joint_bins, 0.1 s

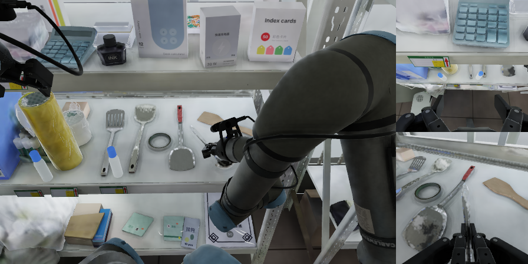R joints -54 -123 -133 37 86 5, 575 -54 532, 69 39 -61, 48 -88 -2, 10. L joints -45 -53 -110 -85 73 40, 370 343 903, 49 3 -87, 3 -100 -2, 87. Camera -112 1 1228, 74 -2 -67, -2 -100 0

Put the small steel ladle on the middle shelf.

127 128 128 128 128 128 1 128 128 128 128 128 128 255
